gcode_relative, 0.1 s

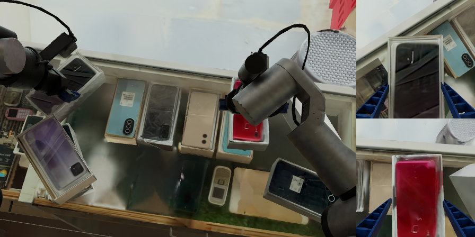R 542 -170 56, 30 0 -95, 0 -100 0, 92. L 585 293 49, 32 -24 -92, -60 -80 0, 90. Camera 143 -24 958, 37 2 -93, 7 -100 0

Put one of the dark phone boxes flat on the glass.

T1 G91 G1 X-1.1 Y-1.3 Z12.9 A-0.1 B-0.2 C0.5 S101.0
T2 G91 G1 X-0.7 Y-0.1 Z23.5 A0.0 B0.0 C0.0 S72.1
